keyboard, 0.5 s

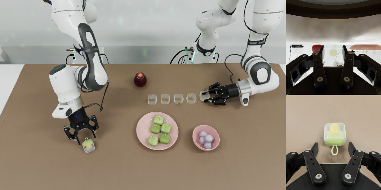R -232 848 368, 23 85 -47, -90 1 -43, 68. L 356 858 623, -92 39 -3, 3 0 -100, 44. Camera 880, 2 81 59, 100 -2 0

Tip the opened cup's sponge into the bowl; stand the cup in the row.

L> x25
